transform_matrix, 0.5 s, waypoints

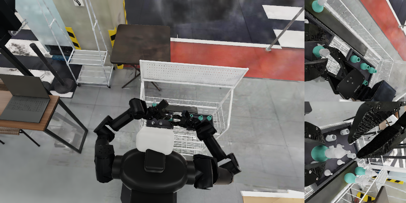R 451 -121 104, 35 73 -58, 90 -43 0, 37. L 446 -104 198, 34 -61 -71, -86 -51 3, 32. Camera -101 12 1335, 50 2 -87, 7 -100 2
right matrix: 0.249 0.903 0.351 0.451 0.529 -0.430 0.732 -0.121 0.812 0.004 -0.584 0.104; gripper: 0.037
left matrix: 0.384 -0.857 0.344 0.446 -0.600 -0.515 -0.613 -0.104 0.702 0.029 -0.712 0.198; gripper: 0.032

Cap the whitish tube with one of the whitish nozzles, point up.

right matrix: 0.323 0.835 0.445 0.487 0.490 -0.550 0.677 -0.118 0.810 0.000 -0.587 0.103; gripper: 0.000
left matrix: 0.375 -0.858 0.353 0.457 -0.623 -0.514 -0.589 -0.078 0.687 0.001 -0.727 0.154; gripper: 0.035
